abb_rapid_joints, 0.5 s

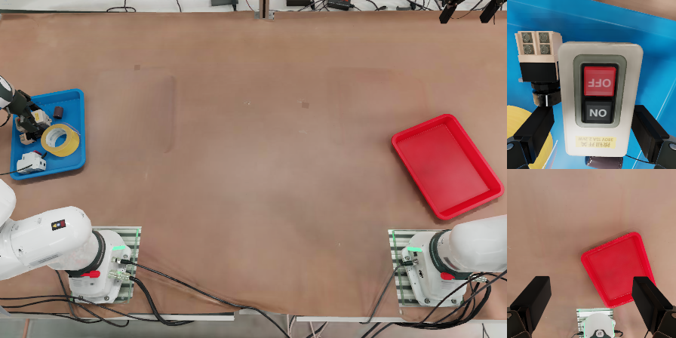R joints 2 1 3 -92 -2 88 7, 538 -488 424, -10 -3 -99, -3 -100 4, 83. L joints 22 29 11 -122 -12 148 -72, 472 838 18, -2 -1 -100, 92 40 -2, 83. Camera -51 21 1033, 31 2 -95, 0 -100 -2
T_ROB_R: MoveAbsJ [1.5,1.5,3.3,-92.5,-2.1,88.2,6.9], vmax, fine, tool0;
T_ROB_R: g_MoveTo 82.6;
T_ROB_L: MoveAbsJ [22.5,28.9,11.0,-121.8,-12.4,148.5,-71.7], vmax, fine, tool0;
T_ROB_L: g_MoveTo 82.6;

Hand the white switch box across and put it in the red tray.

T_ROB_L: MoveAbsJ [22.9,28.8,10.5,-122.4,-12.8,150.4,-69.6], vmax, fine, tool0;
